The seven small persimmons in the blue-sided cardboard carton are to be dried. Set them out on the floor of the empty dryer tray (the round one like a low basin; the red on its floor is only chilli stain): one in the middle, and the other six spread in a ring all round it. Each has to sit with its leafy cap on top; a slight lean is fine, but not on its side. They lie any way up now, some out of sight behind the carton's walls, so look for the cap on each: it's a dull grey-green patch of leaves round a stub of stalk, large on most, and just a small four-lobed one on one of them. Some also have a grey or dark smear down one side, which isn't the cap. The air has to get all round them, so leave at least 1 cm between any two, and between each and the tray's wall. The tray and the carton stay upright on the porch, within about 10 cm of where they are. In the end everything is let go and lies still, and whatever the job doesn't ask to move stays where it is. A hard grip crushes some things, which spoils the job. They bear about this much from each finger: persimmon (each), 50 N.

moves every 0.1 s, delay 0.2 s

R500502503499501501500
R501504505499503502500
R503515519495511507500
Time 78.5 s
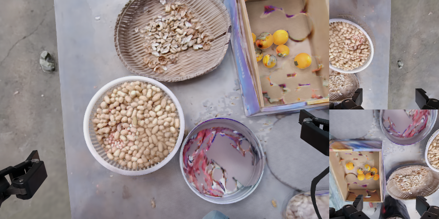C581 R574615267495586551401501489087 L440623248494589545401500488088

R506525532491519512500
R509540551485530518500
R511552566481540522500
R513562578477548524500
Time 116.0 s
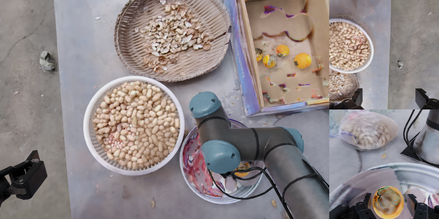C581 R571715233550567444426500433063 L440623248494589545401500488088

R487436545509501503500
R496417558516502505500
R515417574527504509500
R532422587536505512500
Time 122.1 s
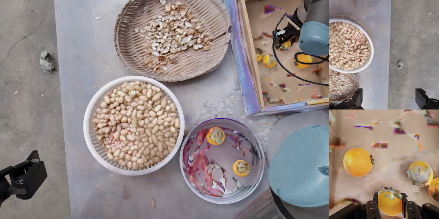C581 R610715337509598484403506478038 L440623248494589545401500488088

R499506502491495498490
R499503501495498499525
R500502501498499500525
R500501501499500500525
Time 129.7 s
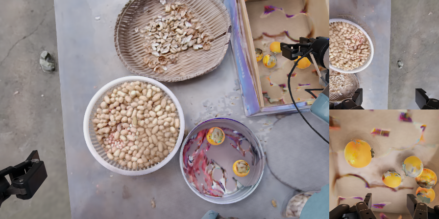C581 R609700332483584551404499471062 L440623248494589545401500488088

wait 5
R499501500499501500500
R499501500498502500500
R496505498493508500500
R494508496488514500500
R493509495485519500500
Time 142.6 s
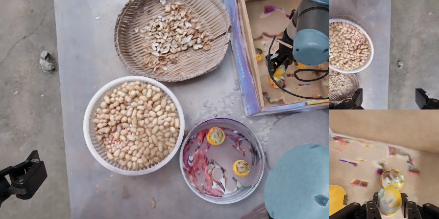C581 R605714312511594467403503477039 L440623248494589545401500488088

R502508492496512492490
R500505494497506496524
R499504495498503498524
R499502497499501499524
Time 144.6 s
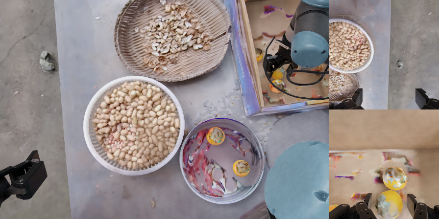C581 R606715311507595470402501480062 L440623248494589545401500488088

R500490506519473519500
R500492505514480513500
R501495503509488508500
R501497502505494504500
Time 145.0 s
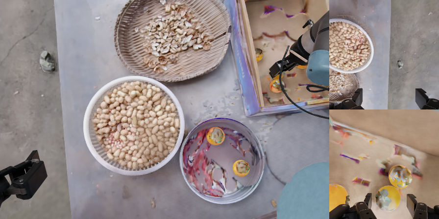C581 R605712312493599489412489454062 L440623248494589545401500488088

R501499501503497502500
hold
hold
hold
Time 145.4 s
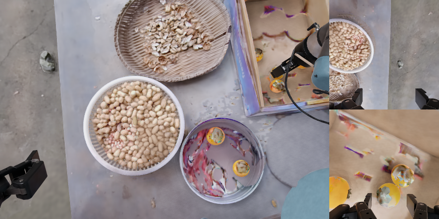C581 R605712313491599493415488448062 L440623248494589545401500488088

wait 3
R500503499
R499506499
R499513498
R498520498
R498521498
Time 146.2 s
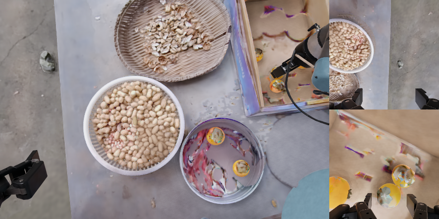C581 R605712313490599493415488448062 L440623248494589545401500488088

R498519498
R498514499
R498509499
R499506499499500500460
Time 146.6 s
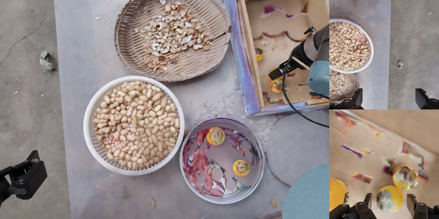C581 R605717312490599493415488448062 L440623248494589545401500488088

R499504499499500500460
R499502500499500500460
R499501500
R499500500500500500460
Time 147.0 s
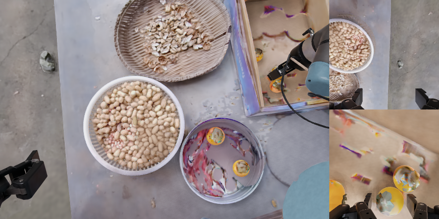C581 R605718312490599493415488448048 L440623248494589545401500488088

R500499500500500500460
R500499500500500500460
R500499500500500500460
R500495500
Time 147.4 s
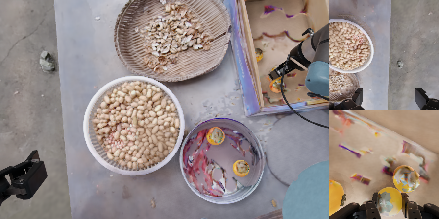C581 R605718312490599493415488448041 L440623248494589545401500488088

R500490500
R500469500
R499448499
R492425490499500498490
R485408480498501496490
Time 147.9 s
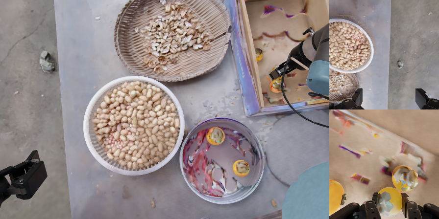C581 R605714312490599492415488449041 L440623248494589545401500488088

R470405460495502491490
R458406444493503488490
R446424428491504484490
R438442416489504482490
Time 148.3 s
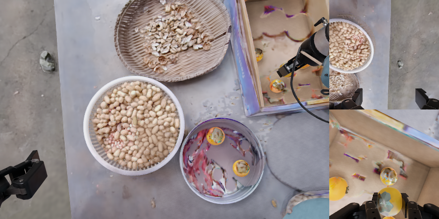C581 R600693306495599489414490450041 L440623248494589545401500488088

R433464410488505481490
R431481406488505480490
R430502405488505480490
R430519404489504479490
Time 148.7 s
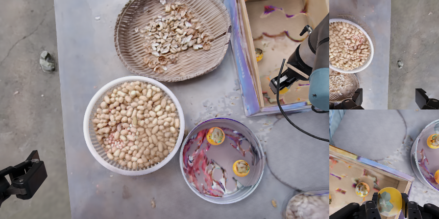C581 R585680286508598480411498454041 L440623248494589545401500488088

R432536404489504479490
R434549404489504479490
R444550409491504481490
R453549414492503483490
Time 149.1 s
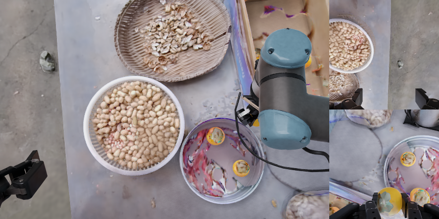C581 R567685264524592469410509457041 L440623248494589545401500488088

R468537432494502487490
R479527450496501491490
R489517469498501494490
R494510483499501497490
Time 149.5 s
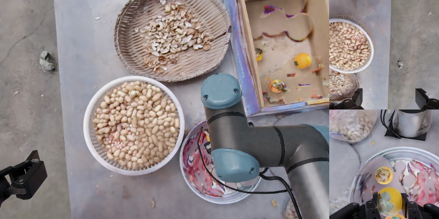C581 R556696245535586463411518458041 L440623248494589545401500488088

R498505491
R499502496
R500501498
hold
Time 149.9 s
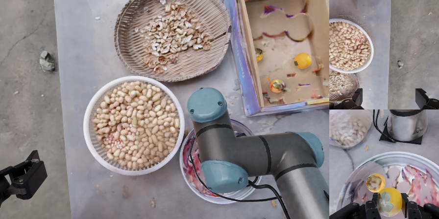C581 R555698241537585461411520458041 L440623248494589545401500488088

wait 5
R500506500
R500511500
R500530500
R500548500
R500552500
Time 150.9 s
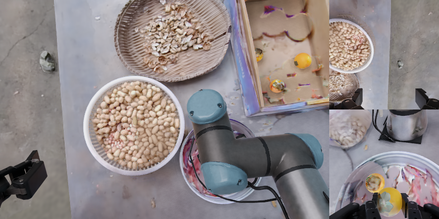C581 R555700240537585462411520459041 L440623248494589545401500488088

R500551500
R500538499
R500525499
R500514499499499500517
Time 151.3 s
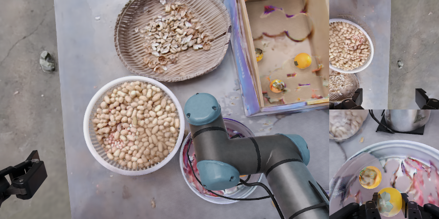C581 R555712241537585462411520459041 L440623248494589545401500488088

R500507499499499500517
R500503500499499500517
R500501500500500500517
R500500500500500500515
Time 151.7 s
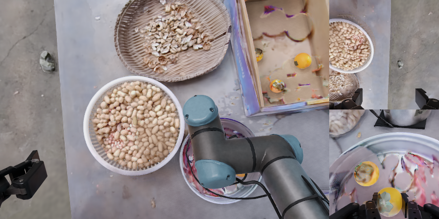C581 R555715241537585462411520458042 L440623248494589545401500488088

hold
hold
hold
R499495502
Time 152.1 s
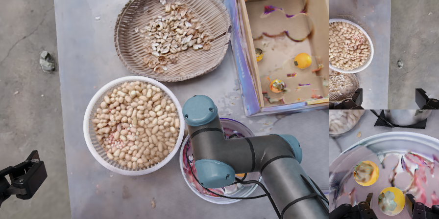C581 R555715240537585461411519458057 L440623248494589545401500488088

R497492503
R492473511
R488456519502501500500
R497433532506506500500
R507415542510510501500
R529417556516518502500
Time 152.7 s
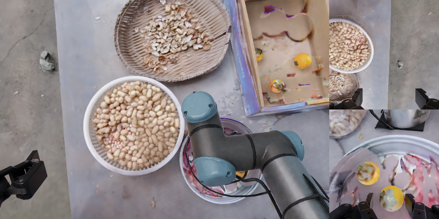C581 R553709243537585462411520459057 L440623248494589545401500488088

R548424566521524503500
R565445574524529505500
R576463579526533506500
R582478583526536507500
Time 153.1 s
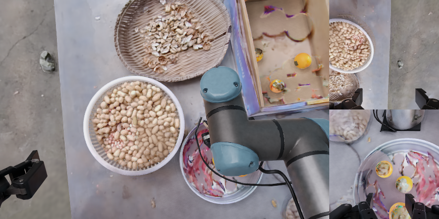C581 R560690257530590468406523476057 L440623248494589545401500488088

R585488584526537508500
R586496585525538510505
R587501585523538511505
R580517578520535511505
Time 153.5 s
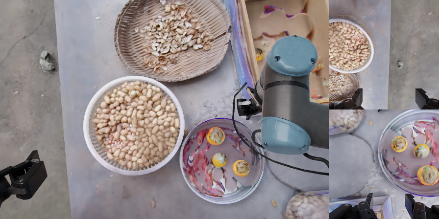C581 R579685277516597482402518509057 L440623248494589545401500488088

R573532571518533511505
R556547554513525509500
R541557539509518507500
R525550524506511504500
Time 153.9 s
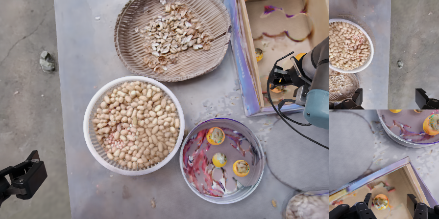C581 R598690295504600495408505539062 L440623248494589545401500488088

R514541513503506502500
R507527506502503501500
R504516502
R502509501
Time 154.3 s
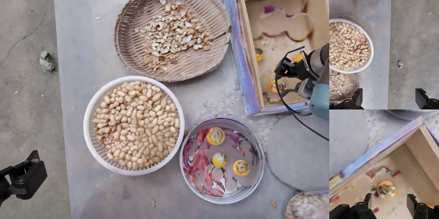C581 R604701301500600500412500547062 L440623248494589545401500488088

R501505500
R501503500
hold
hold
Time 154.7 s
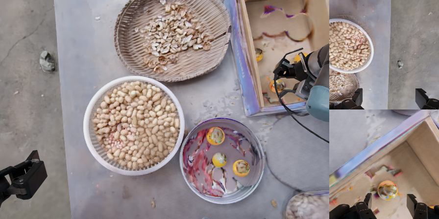C581 R604703301500600500412500547062 L440623248494589545401500488088

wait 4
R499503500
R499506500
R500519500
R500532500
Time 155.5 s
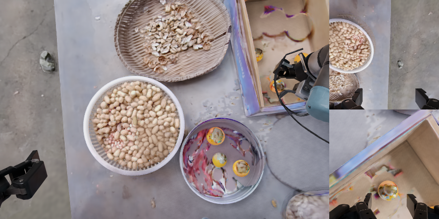C581 R604704301500600500412500548062 L440623248494589545401500488088

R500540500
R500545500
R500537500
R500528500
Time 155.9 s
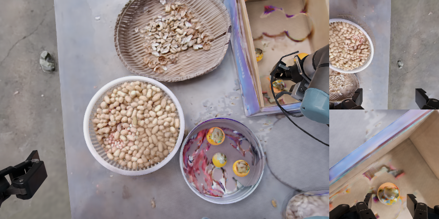C581 R604711301500600500412500548062 L440623248494589545401500488088

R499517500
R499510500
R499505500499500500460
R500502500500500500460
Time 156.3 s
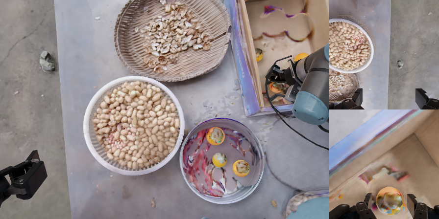C581 R604718301500600500412500548062 L440623248494589545401500488088

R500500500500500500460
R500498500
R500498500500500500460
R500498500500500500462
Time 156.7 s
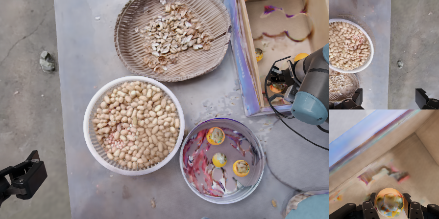C581 R604718301500600500412500548039 L440623248494589545401500488088

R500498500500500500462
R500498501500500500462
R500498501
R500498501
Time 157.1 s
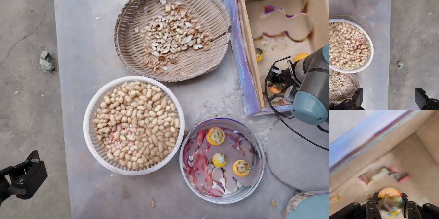C581 R604718301500600500412500548038 L440623248494589545401500488088

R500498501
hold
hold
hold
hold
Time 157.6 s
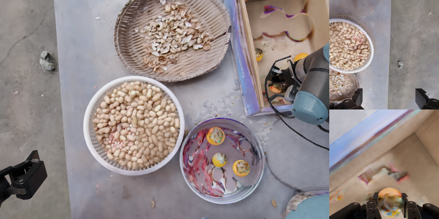C581 R604718301500600500412500548038 L440623248494589545401500488088

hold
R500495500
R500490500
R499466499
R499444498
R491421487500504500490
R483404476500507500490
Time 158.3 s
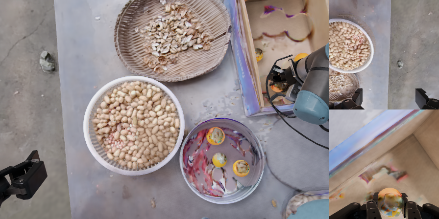C581 R604713301500600500412500548038 L440623248494589545401500488088

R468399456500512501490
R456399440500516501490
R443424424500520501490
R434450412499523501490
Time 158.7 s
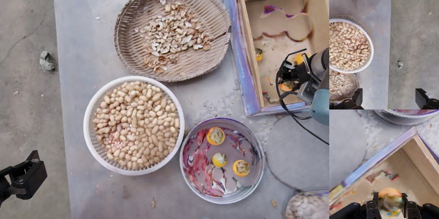C581 R600690295500600500416500554038 L440623248494589545401500488088

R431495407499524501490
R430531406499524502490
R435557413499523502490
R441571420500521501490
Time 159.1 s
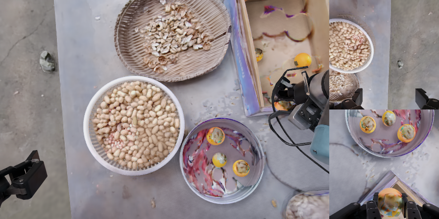C581 R584680274499600500427499569038 L440623248494589545401500488088

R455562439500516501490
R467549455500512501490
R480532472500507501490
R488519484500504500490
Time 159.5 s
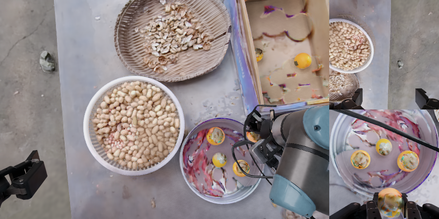C581 R571695256498600500439499579038 L440623248494589545401500488088

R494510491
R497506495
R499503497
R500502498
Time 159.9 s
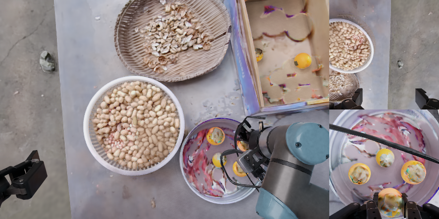C581 R568699253498600501442498581038 L440623248494589545401500488088

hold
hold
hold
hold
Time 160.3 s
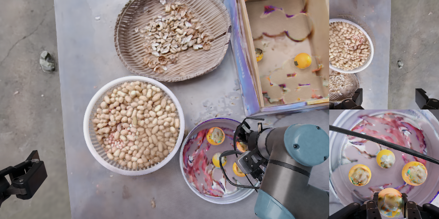C581 R568700252498600500442499582038 L440623248494589545401500488088

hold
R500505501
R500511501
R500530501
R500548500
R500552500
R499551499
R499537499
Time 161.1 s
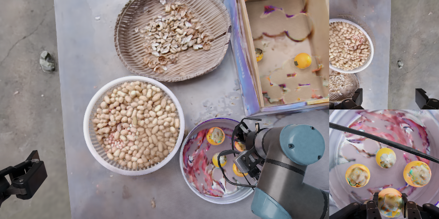C581 R568707253498600501442499582038 L440623248494589545401500488088

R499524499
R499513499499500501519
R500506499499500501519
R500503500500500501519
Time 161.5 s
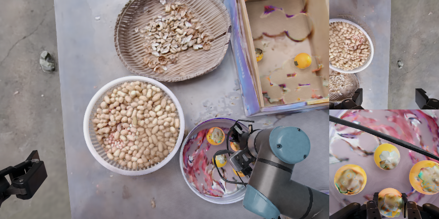C581 R568716252498600500442499582038 L440623248494589545401500488088

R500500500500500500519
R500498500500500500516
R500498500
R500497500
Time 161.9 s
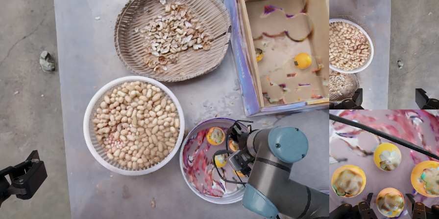C581 R568717252498600500442499582057 L440623248494589545401500488088

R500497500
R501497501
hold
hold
